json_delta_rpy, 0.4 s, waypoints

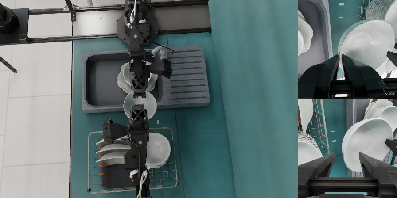R -7 -61 241, 0 43 -91, -1 91 43, 42. L -2 62 229, 0 -33 -94, 0 -94 33, 2. Camera 14 -285 1275, 2 29 -96, 100 -6 0

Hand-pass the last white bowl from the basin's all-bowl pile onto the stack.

{"right": {"position": {"x": 2.6, "y": 3.3, "z": -16.5}, "rotation": {"roll": -1.4, "pitch": 0.0, "yaw": -0.1}, "grip": 0.35}, "left": {"position": {"x": 0.0, "y": -0.2, "z": 0.7}, "rotation": {"roll": -0.1, "pitch": -0.1, "yaw": -0.2}, "grip": 0.00}}
